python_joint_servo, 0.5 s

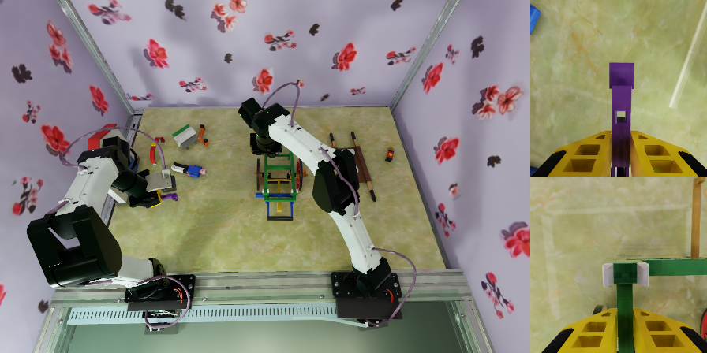R joints 39 137 131 -71 10 37, 430 -14 105, 29 -1 -96, -2 -100 0, 10. L joints 14 84 62 -66 15 89, 250 328 113, 8 -24 -97, -96 -27 -1, 12. Camera -106 -5 847, 50 -1 -86, -1 -100 0
right.servo_j([0.678, 2.397, 2.291, -1.235, 0.183, 0.649])
right.gripper.move(0.010)
left.servo_j([0.237, 1.469, 1.074, -1.152, 0.260, 1.556])
left.gripper.move(0.012)

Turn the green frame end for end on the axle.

right.servo_j([0.693, 2.383, 2.262, -1.153, 0.069, 0.207])
right.gripper.move(0.000)
left.gripper.move(0.000)
